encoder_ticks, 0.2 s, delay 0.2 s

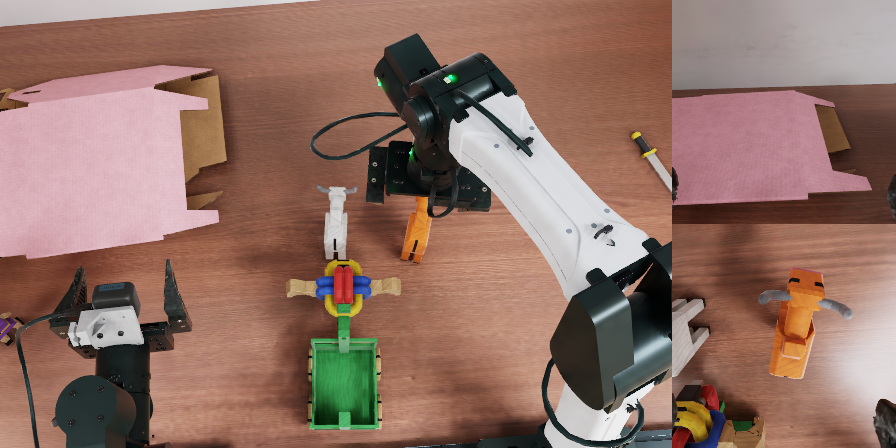R joints 23 108 96 -78 -2 32, 323 -96 164, -2 3 -100, -15 -99 -3, 96. L joints 5 2 1 -5 2 4, 243 265 191, 99 6 -11, 5 -100 -7, 96. Camera 38 20 909, 33 -1 -94, -7 -100 -1
2310,3281,3146,1165,2020,2418,96,2106,2068,2064,1986,2068,2096,96

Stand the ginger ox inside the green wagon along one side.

2315,3280,3121,1178,2038,2428,97,2106,2068,2064,1986,2068,2096,96
